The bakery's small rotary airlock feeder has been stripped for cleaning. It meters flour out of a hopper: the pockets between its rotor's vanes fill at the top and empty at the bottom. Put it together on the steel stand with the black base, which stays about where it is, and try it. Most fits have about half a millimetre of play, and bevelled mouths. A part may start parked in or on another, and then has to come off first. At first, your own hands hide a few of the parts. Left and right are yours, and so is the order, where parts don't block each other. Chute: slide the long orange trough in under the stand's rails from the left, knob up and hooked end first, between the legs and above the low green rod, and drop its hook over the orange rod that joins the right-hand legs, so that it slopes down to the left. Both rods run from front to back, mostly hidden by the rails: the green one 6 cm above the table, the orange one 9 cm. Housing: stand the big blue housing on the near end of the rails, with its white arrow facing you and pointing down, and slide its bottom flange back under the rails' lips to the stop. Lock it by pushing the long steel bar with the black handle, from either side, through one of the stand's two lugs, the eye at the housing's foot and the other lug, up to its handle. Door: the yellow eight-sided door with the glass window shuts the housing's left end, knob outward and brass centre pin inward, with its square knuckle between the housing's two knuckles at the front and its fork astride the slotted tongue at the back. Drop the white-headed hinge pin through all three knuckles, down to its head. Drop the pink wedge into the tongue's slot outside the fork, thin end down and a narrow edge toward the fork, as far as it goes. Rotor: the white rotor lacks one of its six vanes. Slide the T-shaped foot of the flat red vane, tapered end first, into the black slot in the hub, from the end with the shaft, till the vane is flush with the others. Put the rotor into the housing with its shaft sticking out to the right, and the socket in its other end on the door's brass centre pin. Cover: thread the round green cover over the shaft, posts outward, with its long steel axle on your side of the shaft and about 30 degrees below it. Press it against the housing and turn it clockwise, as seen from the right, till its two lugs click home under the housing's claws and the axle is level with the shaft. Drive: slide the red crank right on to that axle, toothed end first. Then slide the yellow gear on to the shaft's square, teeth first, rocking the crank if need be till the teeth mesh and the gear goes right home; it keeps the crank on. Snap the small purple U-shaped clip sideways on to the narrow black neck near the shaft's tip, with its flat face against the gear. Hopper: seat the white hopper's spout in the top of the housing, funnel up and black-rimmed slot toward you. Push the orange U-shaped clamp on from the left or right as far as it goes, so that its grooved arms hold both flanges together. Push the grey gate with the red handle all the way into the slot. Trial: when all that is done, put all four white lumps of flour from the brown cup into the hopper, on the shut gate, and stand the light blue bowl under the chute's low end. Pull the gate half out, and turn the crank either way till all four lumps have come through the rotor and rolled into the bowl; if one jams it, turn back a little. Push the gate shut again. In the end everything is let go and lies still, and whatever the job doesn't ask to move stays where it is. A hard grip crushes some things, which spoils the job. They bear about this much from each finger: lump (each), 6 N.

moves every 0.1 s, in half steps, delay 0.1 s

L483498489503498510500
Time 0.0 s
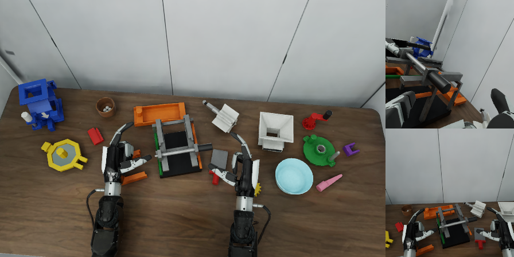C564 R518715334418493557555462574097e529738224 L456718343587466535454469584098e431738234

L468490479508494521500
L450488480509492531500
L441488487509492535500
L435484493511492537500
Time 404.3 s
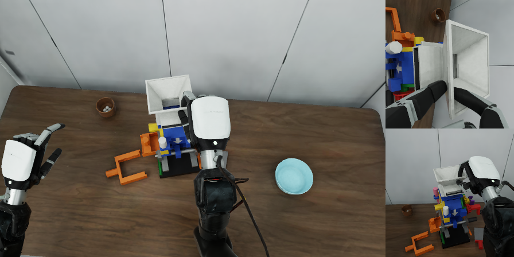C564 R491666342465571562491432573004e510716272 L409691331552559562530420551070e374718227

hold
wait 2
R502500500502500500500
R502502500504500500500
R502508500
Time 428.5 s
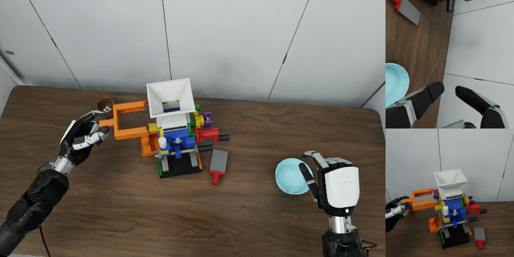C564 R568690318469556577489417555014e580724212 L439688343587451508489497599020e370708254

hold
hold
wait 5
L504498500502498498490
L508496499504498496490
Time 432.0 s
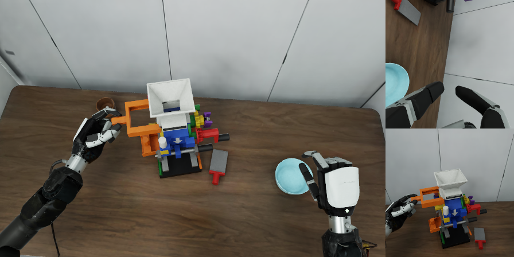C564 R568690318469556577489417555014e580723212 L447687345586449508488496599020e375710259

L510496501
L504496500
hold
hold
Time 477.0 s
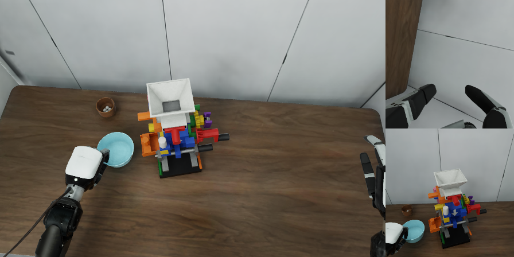C564 R591659313496543590479411541038e603697206 L427737332516595527545469584004e395731233

hold
hold
L504502500
L508504499502498502500
L512510501
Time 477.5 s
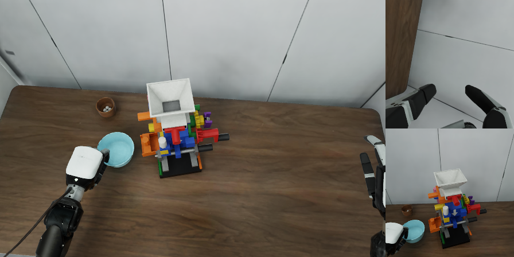C564 R591659313496543590479411541038e603697206 L427737332515595527545469584004e395731233

L516518499
L512522499
L510522499
L510522501e524510494
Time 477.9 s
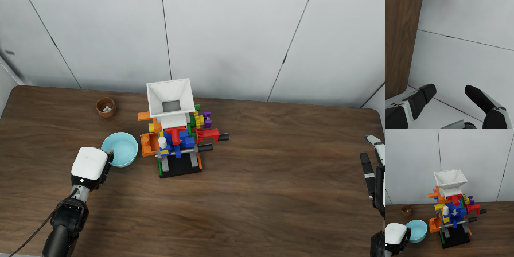C564 R591659313496543590479411541038e603697206 L430739333515595529545468583004e398733233

L510524499e525510492
L520518500
L524508502
L530504503
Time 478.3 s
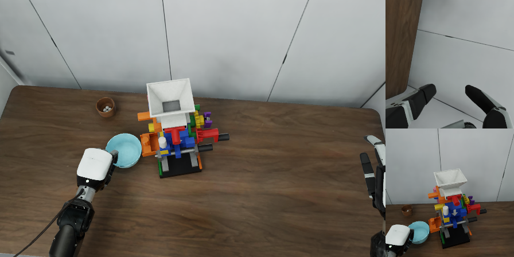C564 R591659313496543590479411541038e603697206 L433742333515595528545468583004e403734232

L532502503
L520500504
L516500503
L512500503
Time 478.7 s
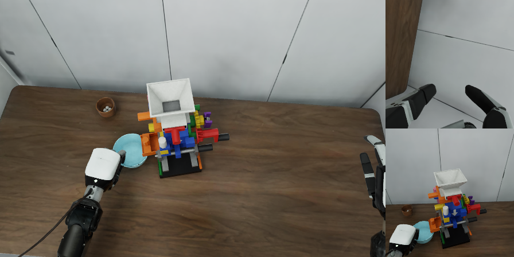C564 R591659313496543590479411541038e603697206 L438742334515595528545468583004e407735233

L514502503
L514502503
L508502501e520504500
L504504502e518504498
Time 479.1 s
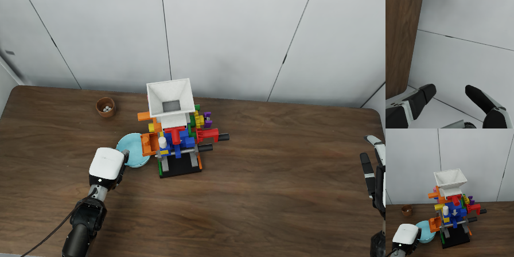C564 R591659313496543590479411541038e603697206 L441743334515595528545468583004e409736234

L502506502
L500508502
L500508500
L500508500
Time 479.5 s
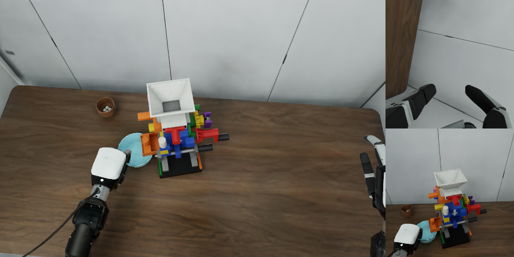C564 R591659313496543590479411541038e603697206 L442743335515595528545468583004e411737234

L498506498
L498506498
L498506498
L498506498
L498504498
L498504500
hold
L498502500498500500519
L500502500498500500519
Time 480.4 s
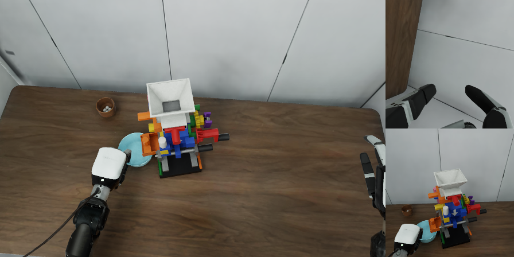C564 R591659313496543590479411541038e603697206 L442743335515595528545468583005e412737234

L500502498500500500509
hold
hold
hold
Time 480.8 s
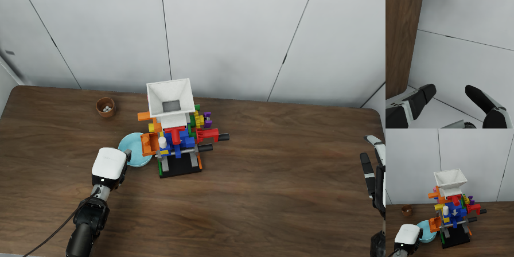C564 R591659313496543590479411541038e603697206 L442744335515595528545468584012e412737234

L499476494
L499456488
L497442484
L497438484
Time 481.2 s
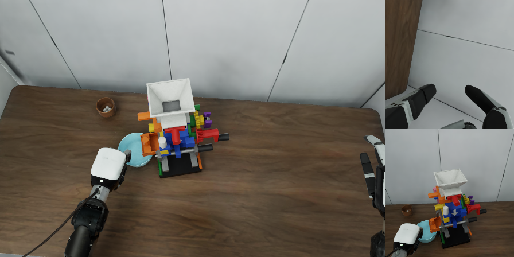C564 R591659313496543590479411541038e603697206 L443740333515595527545469584012e411737234

L497458492
L498480500
L496496502
L496498500
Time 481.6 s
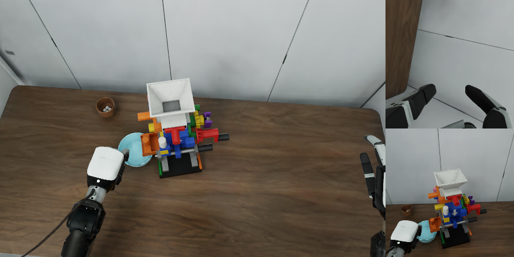C564 R591659313496543590479411541038e603697206 L443733331515595528546468583012e411736235

hold
hold
hold
hold
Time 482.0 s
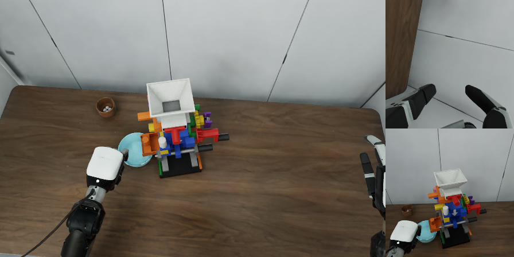C564 R591659313496543590479411541038e603697206 L442733331515595528545468583012e411736235

hold
hold
L489496513499494494540
L478494524499486488540
L466492543501482486540
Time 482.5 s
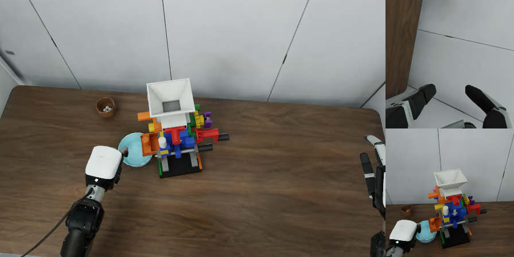C564 R591659313496543590479411541038e603697206 L441733332517594528542467585039e411736236

L462494553501482484537
L457492562500480482524e536500541
L455490564500478482509e544500544
L466492553501482484500
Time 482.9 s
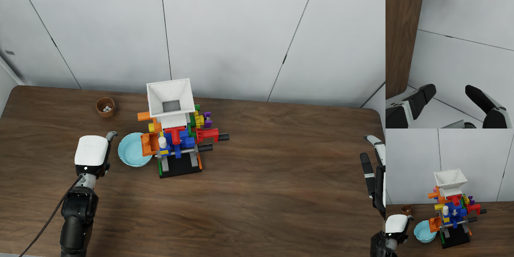C564 R591659313496543590479411541038e603697206 L432732342523592530526464590081e414736242

L466492551500482482500
L459494556500480476500
L466494545500484482500e535494537
L464494547500482480500e542492541
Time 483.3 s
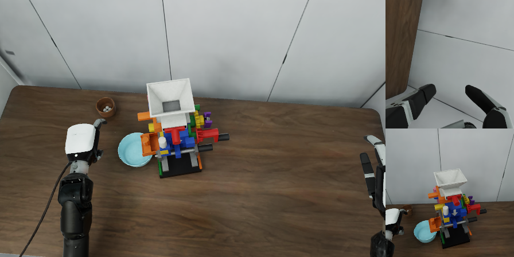C564 R591659313496543590479411541038e603697206 L424731352531589534509462592081e419735250

L462498553500480474500
L459500558499478470500
L458500554499476470500e539480555
L464502549499478468500e547478554
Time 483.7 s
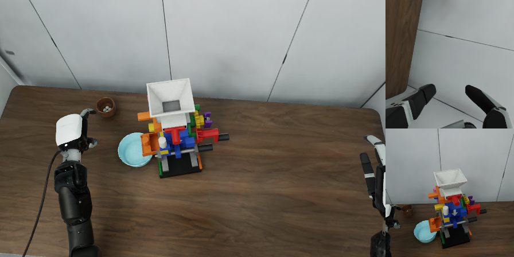C564 R591659313496543590479411541038e603697206 L416731362541583538490463592081e424733259

L474504548499480466500
L478508546497482468500
L482510544497482466500
L489512541497482466500e545466552
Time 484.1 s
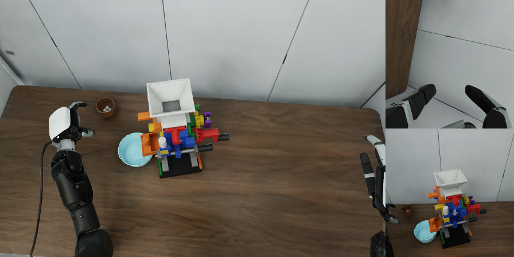C564 R591659313496543590479411541038e603697206 L410732370553573544469469590081e431728268

L495514539495484466500e551462552
L511512535497486464500
L513510531497490470500
L510510523496492478500
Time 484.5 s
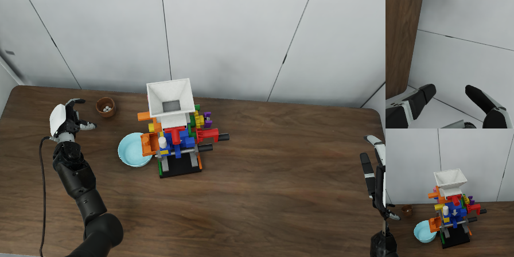C564 R591659313496543590479411541038e603697206 L409735377563561548453480586081e437722277

L509510517497494484500e526474528
L509508515499494486500e530474526
L517506515499496484500
L517506515499498486500
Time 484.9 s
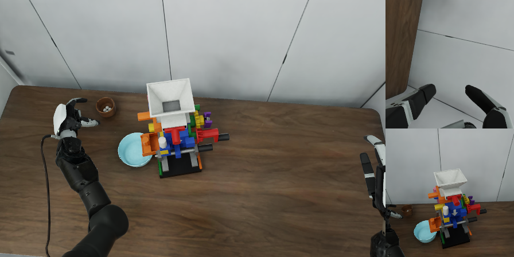C564 R591659313496543590479411541038e603697206 L410737380568553551447488584081e441718281

L513506513497498488500
L507506507497496490500e520480518
L504502506e517484513
L506498503
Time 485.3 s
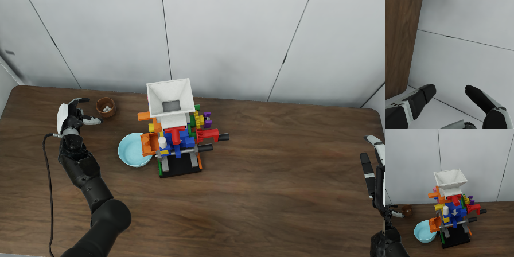C564 R591659313496543590479411541038e603697206 L411738381570549552444494582081e442716284

L508500501
L506502499
L506502499
L504502500
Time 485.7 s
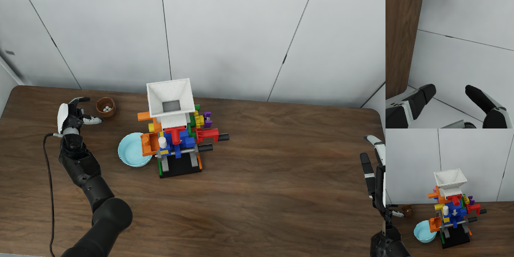C564 R591659313496543590479411541038e603697206 L412738382571548552444494582082e443715285

hold
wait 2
L511510507
L521516514500502502500
L530520518
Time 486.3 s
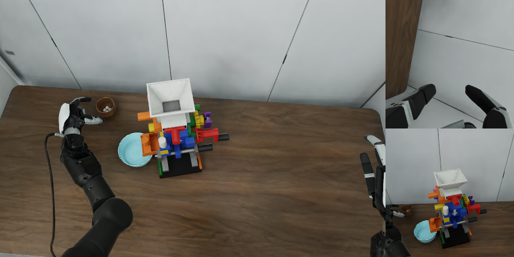C564 R591659313496543590479411541038e603697206 L413739383571549552444494583082e444715285

L532516519
L525512516e515486511
L519506512e515484511
L515502513
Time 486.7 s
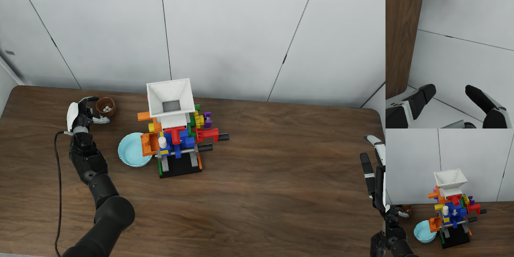C564 R591659313496543590479411541038e603697206 L418743385571550550445493583082e445713286

L513504511
L509504507500500502460
L504502504500500502460
L500498502502500500460
